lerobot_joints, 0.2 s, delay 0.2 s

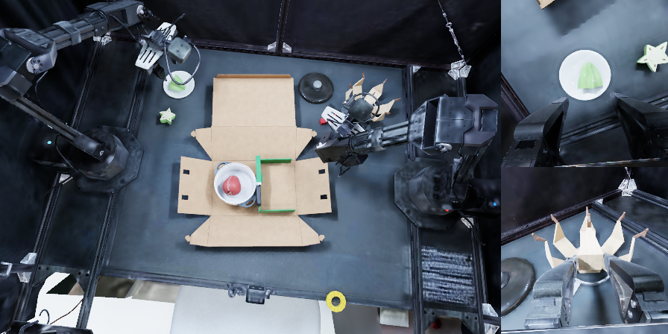R joints -8 23 35 -58 87 154, 221 -259 66, 78 -55 -30, -58 -82 -1, 33. L joints 68 -3 31 -12 59 93, 275 317 85, -5 -18 -98, -94 35 -1, 57. Camera -243 30 897, 29 2 -96, 10 -99 1
{"right_j1.pos": -8.0, "right_j2.pos": 23.3, "right_j3.pos": 35.5, "right_j4.pos": -58.1, "right_j5.pos": 86.9, "right_j6.pos": 153.7, "right_grip.pos": 51, "left_j1.pos": 68.5, "left_j2.pos": -2.7, "left_j3.pos": 31.3, "left_j4.pos": -11.7, "left_j5.pos": 59.5, "left_j6.pos": 93.2, "left_grip.pos": 88}

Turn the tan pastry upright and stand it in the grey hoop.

{"right_j1.pos": -7.7, "right_j2.pos": 27.3, "right_j3.pos": 34.3, "right_j4.pos": -58.1, "right_j5.pos": 86.6, "right_j6.pos": 155.4, "right_grip.pos": 0, "left_j1.pos": 68.5, "left_j2.pos": -2.7, "left_j3.pos": 31.3, "left_j4.pos": -11.7, "left_j5.pos": 59.5, "left_j6.pos": 93.2, "left_grip.pos": 89}
